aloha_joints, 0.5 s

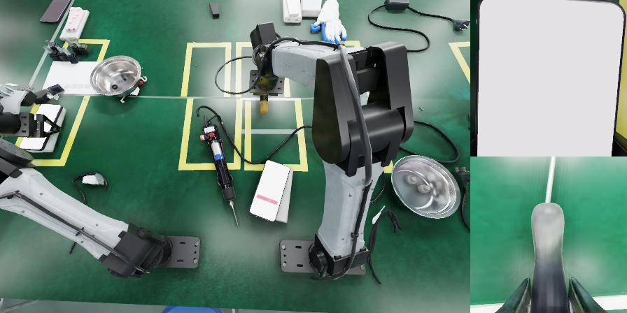R joints 17 129 94 -32 9 17, 501 -72 26, 42 -3 -91, -3 -100 2, 28. L joints 57 147 131 -62 19 56, 337 623 29, 37 -3 -93, -2 -100 2, 73. Camera 53 4 559, 36 3 -93, 3 -100 -2
[0.999, 2.571, 2.278, -1.089, 0.333, 0.983, 0.75, 0.302, 2.243, 1.642, -0.558, 0.156, 0.300, 0.29]

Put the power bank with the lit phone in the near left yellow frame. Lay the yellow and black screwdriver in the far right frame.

[1.009, 2.587, 2.265, -1.070, 0.306, 0.980, 1.00, 0.307, 2.258, 1.638, -0.547, 0.126, 0.288, 0.57]
